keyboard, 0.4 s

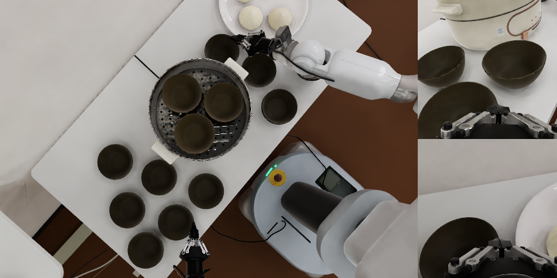R 85 1147 417, -71 58 40, 61 21 77, 3. L -46 1146 -213, -5 58 81, 97 21 -9, 3. Camera 1201, 0 100 6, 100 0 0

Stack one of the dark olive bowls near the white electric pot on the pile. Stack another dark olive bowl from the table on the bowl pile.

R> a1 r16 x3 L> r15 x3
